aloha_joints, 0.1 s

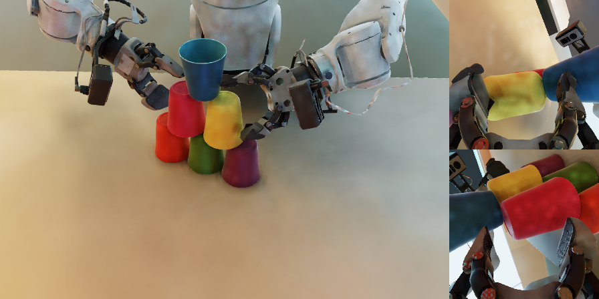R joints -91 -56 82 -112 9 24 53, 360 -104 159, 36 81 -46, -20 -42 -89, 86. L joints 71 -69 -63 -88 8 -18 -44, 430 5 167, 34 -91 -24, -43 -37 82, 83. Camera 959 -10 595, -71 0 -70, 0 100 1
[1.246, -1.201, -1.100, -1.530, 0.136, -0.312, -0.772, 0.69, -1.591, -0.972, 1.434, -1.962, 0.161, 0.420, 0.925, 0.72]

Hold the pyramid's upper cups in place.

[1.241, -1.172, -1.113, -1.532, 0.143, -0.329, -0.776, 0.70, -1.620, -0.945, 1.452, -1.988, 0.144, 0.392, 0.920, 0.72]
